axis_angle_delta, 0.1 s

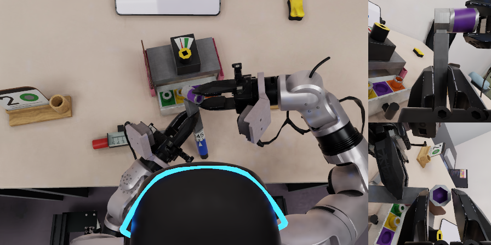R 256 -22 196, 6 95 -29, 45 24 86, 22. L 245 -4 139, 75 -64 15, -62 -61 50, 14. Camera 62 15 671, 30 -1 -95, -4 -100 0

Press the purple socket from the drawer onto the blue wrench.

right position: 0.0 0.0 0.0; gripper: 0.0
left position: 0.0 0.0 0.0; gripper: 0.0
